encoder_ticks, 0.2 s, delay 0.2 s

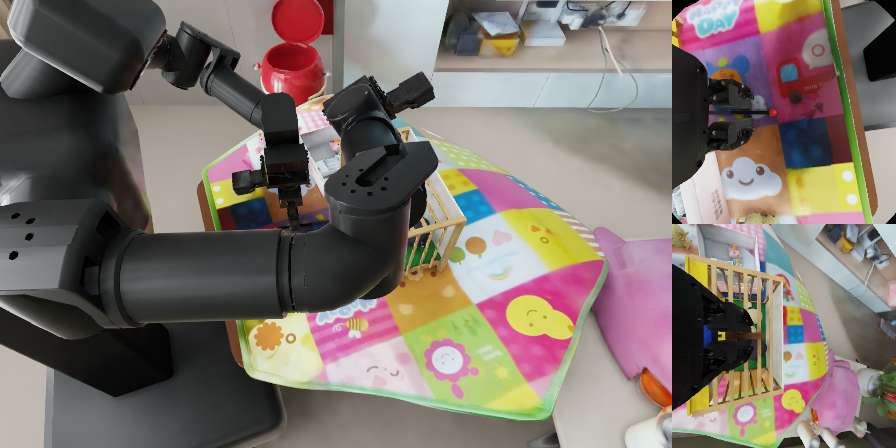R joints -98 -20 106 -98 -150 0 -71, 524 20 253, 49 -2 -87, -4 -100 0, 12. L joints -41 43 -71 -103 -52 -42 -77, 296 128 23, 0 0 -100, 19 98 0, 21. Camera 189 -481 915, 19 53 -83, 94 -34 0
929,1825,3257,931,343,2050,1240,12,1581,2532,1243,879,1460,1567,1171,21

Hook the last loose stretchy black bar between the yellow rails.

929,1826,3256,930,340,2054,1240,0,1587,2527,1240,886,1449,1574,1178,0
